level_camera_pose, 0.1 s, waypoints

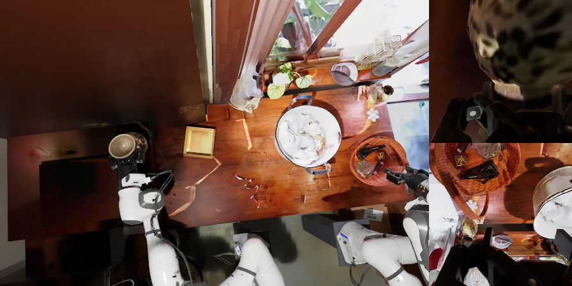R 776 1175 39, -9 88 47, -99 -4 -11, 89. L -390 1187 149, -21 27 94, -98 -1 -22, 89. Camera 1401, 0 99 13, 100 0 0
R694794260491588547401496489089 L403797287479527594402499478089

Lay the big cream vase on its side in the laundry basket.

L402797288479528594402500478088
